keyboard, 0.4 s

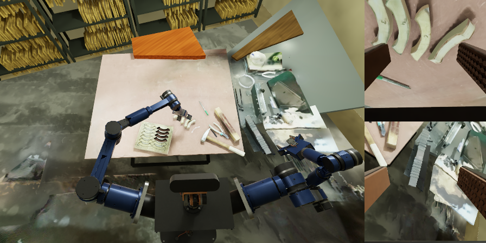R 533 984 388, -2 81 59, 78 -36 52, 74. L 3 1260 695, 14 94 31, -92 0 39, 74. Camera 1332, 0 89 46, 100 0 0

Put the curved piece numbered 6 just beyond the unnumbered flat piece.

L> r21
